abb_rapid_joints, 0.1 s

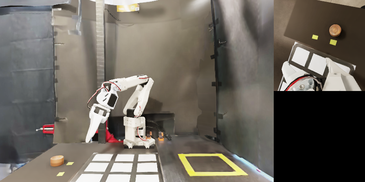R joints 42 -35 48 49 61, 148 -127 69, 34 -32 -88, -91 -34 -23, 71. Camera 611 19 197, -100 -4 -1, -4 100 -2
MoveAbsJ [41.9,-35.4,48.5,49.0,61.2], vmax, fine, tool0;
g_MoveTo 70.7;

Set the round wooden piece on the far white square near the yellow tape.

MoveAbsJ [48.4,-22.4,35.5,53.6,68.7], vmax, fine, tool0;
g_MoveTo 64.1;
